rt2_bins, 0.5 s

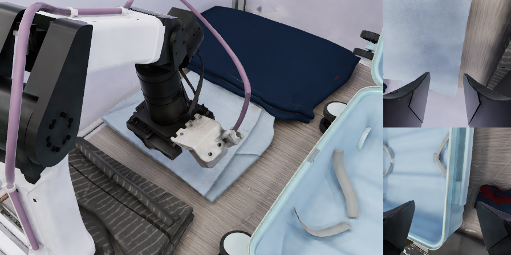R 306 -276 170, 65 47 -60, 13 -84 -52, 88. L 295 414 68, 15 -2 -99, -99 4 -15, 46. Camera -115 -12 698, 52 46 -72, 65 -76 -1

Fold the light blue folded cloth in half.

0 128 128 128 128 128 128 0 128 128 128 128 127 128 122
